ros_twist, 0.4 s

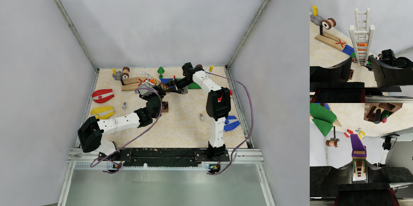R 389 -25 190, -12 81 -58, -97 -21 -9, 32. L 331 41 284, 99 14 -4, 14 -79 59, 64. Camera -156 12 972, 49 4 -87, 1 -100 -4

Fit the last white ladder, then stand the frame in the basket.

right_twist: {linear: {x: -0.002, y: 0.000, z: 0.000}, angular: {x: 0.00, y: 0.00, z: 0.00}}
right_gripper: {position: 0.000}
left_twist: {linear: {x: -0.045, y: -0.007, z: 0.004}, angular: {x: 0.00, y: 0.00, z: 0.00}}
left_gripper: {position: 0.064}
